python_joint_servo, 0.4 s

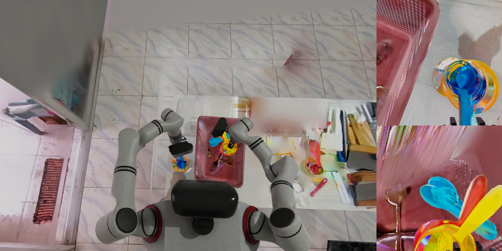R joints 48 110 -109 -66 -145 -90 155, 365 -175 34, 6 -4 -100, 89 -45 7, 24. L joints -72 -101 150 45 83 72 -56, 309 98 40, -20 -7 -98, -28 96 -1, 32. Camera 58 39 1249, 31 1 -95, 2 -100 0
right.servo_j([0.831, 1.911, -1.898, -1.154, -2.524, -1.572, 2.698])
right.gripper.move(0.024)
left.servo_j([-1.253, -1.756, 2.623, 0.794, 1.457, 1.260, -0.985])
left.gripper.move(0.032)

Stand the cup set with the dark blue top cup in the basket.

right.servo_j([0.831, 1.910, -1.898, -1.154, -2.524, -1.572, 2.696])
right.gripper.move(0.038)
left.servo_j([-1.256, -1.751, 2.621, 0.786, 1.454, 1.267, -0.976])
left.gripper.move(0.000)
